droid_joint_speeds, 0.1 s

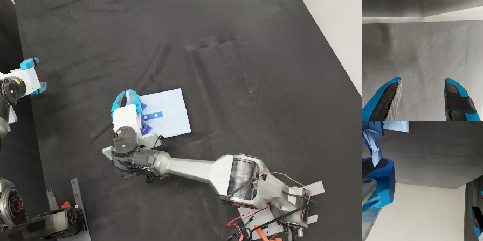R joints 56 123 -104 -50 61 37, 361 131 109, 74 14 -66, -24 97 -6, 12. L joints 83 86 -65 0 39 46, 440 402 141, 58 12 -81, 80 14 59, 56. Camera -23 -18 952, 33 -1 -94, -6 -100 -1

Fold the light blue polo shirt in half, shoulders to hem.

[0.01, 0.06, -0.10, 0.05, 0.03, -0.21, 0.96, 0.00, 0.00, 0.00, 0.00, 0.00, 0.00, 0.58]
